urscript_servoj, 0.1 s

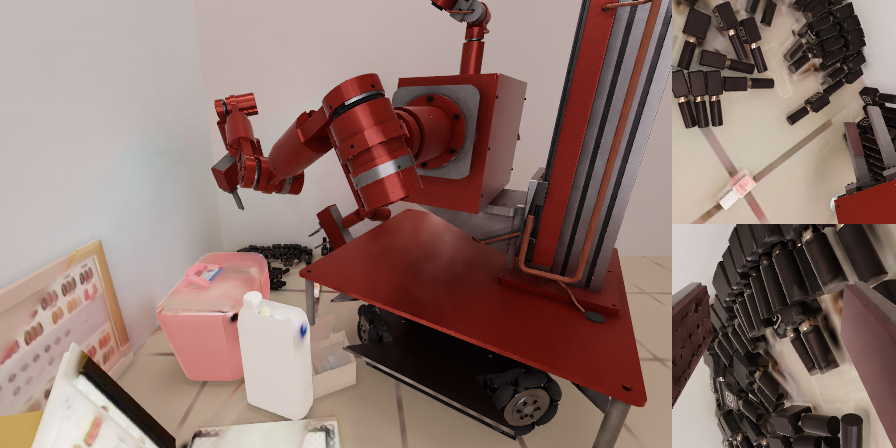R joints -22 101 110 67 22 -61 64, 556 -170 111, 81 -7 -58, -58 4 -81, 45. L joints -152 -108 116 -56 -28 88 -46, 610 80 340, 27 -43 -86, 7 -88 47, 94. Camera -204 735 611, 55 -76 -34, -81 -59 0
servoj([-0.3922, 1.7654, 1.9121, 1.1723, 0.3756, -1.0673, 1.1194]) # right
rq_move(132) # right
servoj([-2.6480, -1.8861, 2.0204, -0.9715, -0.4812, 1.5445, -0.8029]) # left
rq_move(0) # left

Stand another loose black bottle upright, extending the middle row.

servoj([-0.3460, 1.7821, 1.7974, 1.1859, 0.2622, -0.9666, 0.8822]) # right
rq_move(133) # right
